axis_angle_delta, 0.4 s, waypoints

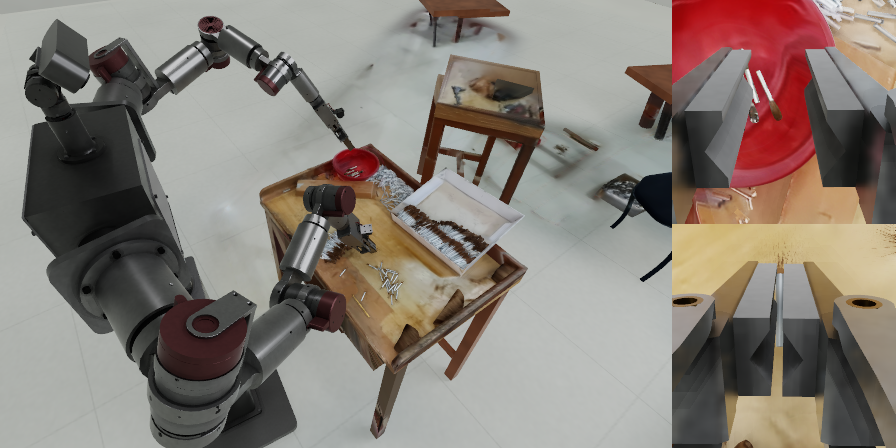R 530 -45 24, 54 3 -84, -34 -91 -25, 3. L 625 295 171, 51 -15 -85, -17 -98 7, 21. Camera 96 -659 917, 31 61 -73, 89 -45 0

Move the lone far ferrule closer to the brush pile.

right gripper: 1.8
left position: 0.0 0.0 0.0; rotation: -0.42 -0.09 -0.90 0.1; gripper: 2.3
